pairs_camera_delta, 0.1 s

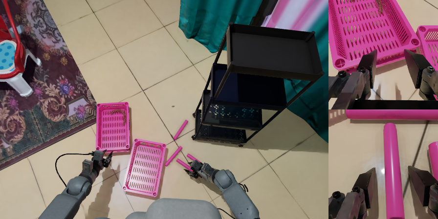R 136 341 1494, -55 -3 83, 57 -74 35, 45. L -301 230 1366, 25 -39 89, 96 21 -18, 37. Camera 1516, 2 -41 -91

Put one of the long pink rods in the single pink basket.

R: position x=+1 y=+1 z=+2 rotation rx=+0.0 ry=+0.3 rz=-0.2 grip=+1 | L: rotation rx=+0.0 ry=+0.0 rz=+0.0 grip=+2
